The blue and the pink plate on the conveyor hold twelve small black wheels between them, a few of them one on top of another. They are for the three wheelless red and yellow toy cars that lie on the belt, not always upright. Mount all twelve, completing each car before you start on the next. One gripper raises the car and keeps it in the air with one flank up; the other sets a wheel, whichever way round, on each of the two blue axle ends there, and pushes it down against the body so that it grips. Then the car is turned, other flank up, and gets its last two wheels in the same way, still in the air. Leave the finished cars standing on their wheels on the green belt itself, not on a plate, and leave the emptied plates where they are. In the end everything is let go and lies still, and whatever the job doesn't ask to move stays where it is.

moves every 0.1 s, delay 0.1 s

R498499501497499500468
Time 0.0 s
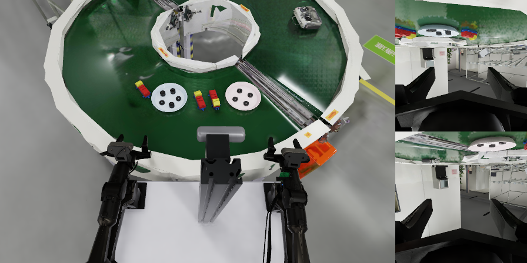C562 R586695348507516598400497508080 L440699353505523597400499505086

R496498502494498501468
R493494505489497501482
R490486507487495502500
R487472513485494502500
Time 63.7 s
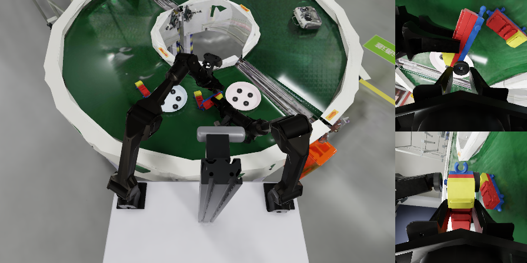C562 R519707401436520574531595501031 L523698407547586520428524565027

L501502499
L501502499
L501502499
L502502499
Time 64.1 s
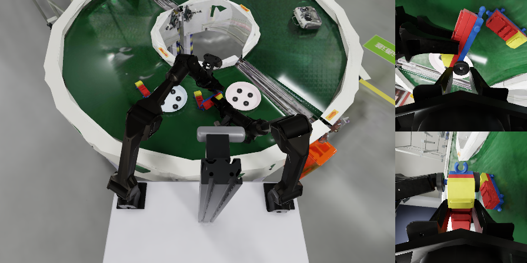C562 R519708401436520574531595500031 L523698408547586520428524565027

L502503498
L502504498
L502506497
L502508497
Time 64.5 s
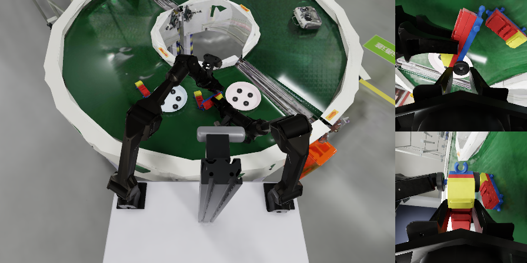C562 R519708401436521574531595500031 L523699408547586521428524565027

L503510497
R500497500 L505512496
R500497500 L505514496497501501490
R499496500 L506516495497501501490
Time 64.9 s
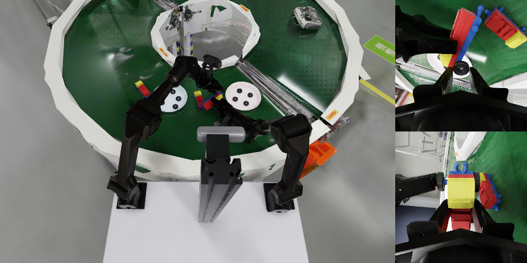C562 R519709401436522574532595499031 L523700408547585522428523565027

R499495500 L506517495497501501490
R499495500 L506519494497501501490
R499496500 L506519494497501501490
R498495500 L505518494496501501490
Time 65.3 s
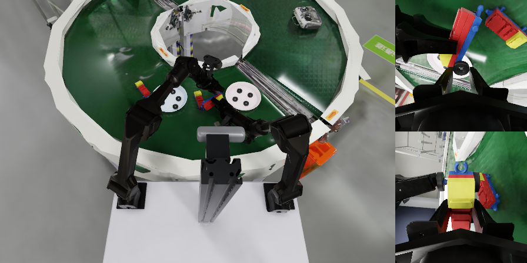C562 R520710401437523574532595498031 L524701408547585522428523565027

R498493500 L503508495496501501490
R498493500 L502500497496501501490
R498493500 L502501496496501501490
R499496500 L501505496496501501490
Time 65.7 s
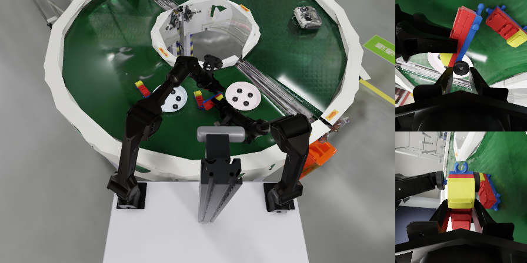C562 R519708401436520574530595500031 L524699408548585522428523566027

L501508496496500501490
L501510496496500501490
L501510496496500501490
L501510496496500501490
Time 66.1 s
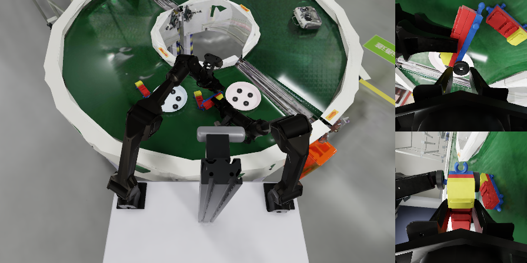C562 R519708401436520574530595500031 L524698408548585522429523566027

L501509496497500501490
L501508496
L501506496
R499498501 L501505496
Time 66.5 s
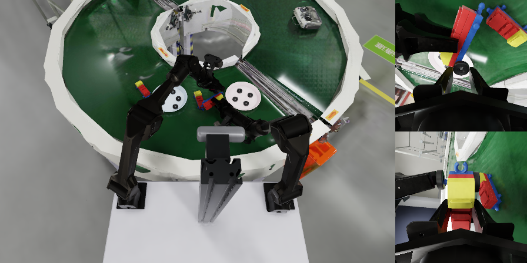C562 R520709401436521574531595499031 L524699408547585521428524565027

R499498501 L500505497
R499498501 L500505497
R499498501 L501504497
R499497501 L501503497
R499497501 L501503498
R499497501 L500502498
R499496501 L501502498
R499496501 L501502498
R499496501 L501501498
R499496501
R500496501
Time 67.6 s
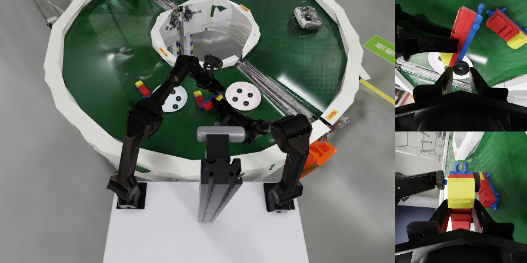C562 R519709400436523574532595498031 L524700408547586520428524565027

R500496501
R500497501
R500497501 L499496499
R500496501 L498490499
R500497501 L496487499
R500498501 L495484500
L493485503
R502505499 L490486506502498499490
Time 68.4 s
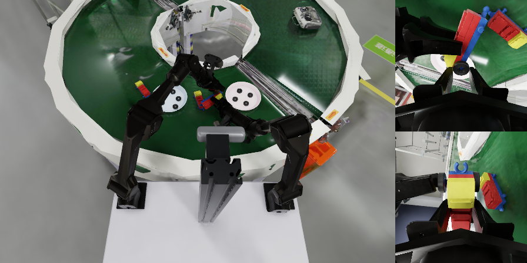C562 R518705401435517574529596503031 L524698407547586519429525566027

R504511499496502497490 L491487507
R505511499496502497490 L491488507
R504511499496502497490 L492488507
R504510499497502498490 L492488507
